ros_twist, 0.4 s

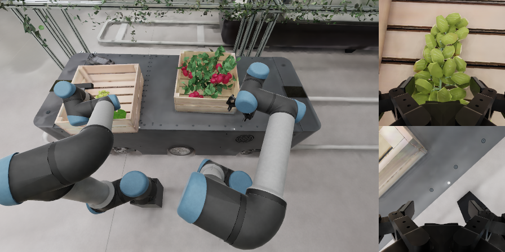R 331 -254 142, 0 1 -100, -69 -72 0, 85. L 454 550 50, 42 5 -91, 12 -99 0, 85. Camera -151 9 832, 51 -2 -86, 0 -100 2

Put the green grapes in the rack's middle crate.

right_twist: {linear: {x: 0.000, y: 0.000, z: 0.000}, angular: {x: 0.00, y: 0.00, z: 0.00}}
right_gripper: {position: 0.085}
left_twist: {linear: {x: 0.000, y: 0.000, z: 0.003}, angular: {x: 0.00, y: 0.00, z: 0.00}}
left_gripper: {position: 0.044}
